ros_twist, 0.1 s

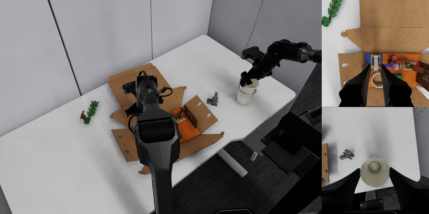R 258 -346 129, 34 -6 -94, -16 -99 0, 75. L 401 96 96, 24 -4 -97, -18 -98 0, 23. Camera -128 424 879, 51 -40 -76, -62 -79 0

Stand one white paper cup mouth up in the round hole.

right_twist: {linear: {x: 0.001, y: 0.000, z: 0.111}, angular: {x: 0.00, y: 0.00, z: 0.00}}
right_gripper: {position: 0.073}
left_twist: {linear: {x: 0.000, y: 0.000, z: 0.000}, angular: {x: 0.00, y: 0.00, z: 0.00}}
left_gripper: {position: 0.024}
